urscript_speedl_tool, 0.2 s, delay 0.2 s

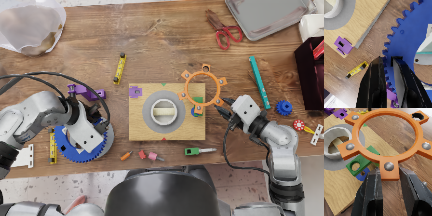R 160 595 160, -63 48 61, 65 -11 75, 21. L -170 579 120, 29 95 11, -76 29 -58, 12. Camera 737, 0 97 24, 100 0 0

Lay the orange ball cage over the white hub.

speedl(in_tool([0.007, -0.075, 0.039, 0.07, 0.07, -0.15]), a=5) # right
rq_move(255) # right
speedl(in_tool([0.000, 0.000, 0.000, 0.00, 0.00, 0.00]), a=5) # left
rq_move(255) # left
